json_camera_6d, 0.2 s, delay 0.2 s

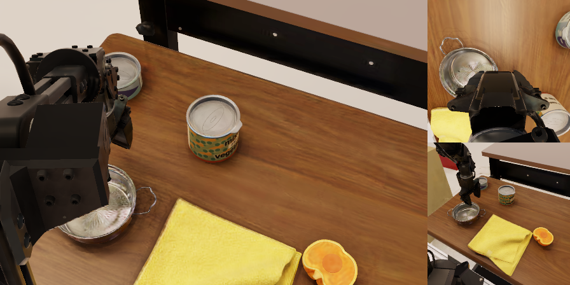R -119 15 671, -1 53 85, 42 -77 49, 42. Camera 613, 0 -57 -82
{"arm": {"position": [-0.119, 0.015, 0.671], "rotation": [-0.908, -0.360, 0.212, 0.418, -0.767, 0.487], "gripper": 0.042}}

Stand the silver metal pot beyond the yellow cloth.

{"arm": {"position": [-0.118, 0.022, 0.680], "rotation": [-0.907, -0.357, 0.222, 0.420, -0.752, 0.508], "gripper": 0.043}}
